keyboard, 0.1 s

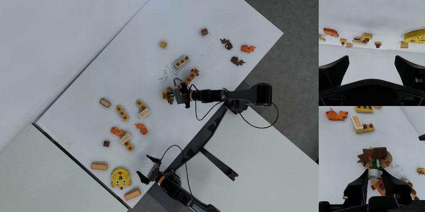R 94 1261 116, -58 80 12, -23 -30 92, 34. L -91 1249 -276, -74 46 49, -52 8 -85, 100. Camera 1340, 0 100 4, 100 0 0

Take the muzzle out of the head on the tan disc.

R> x34
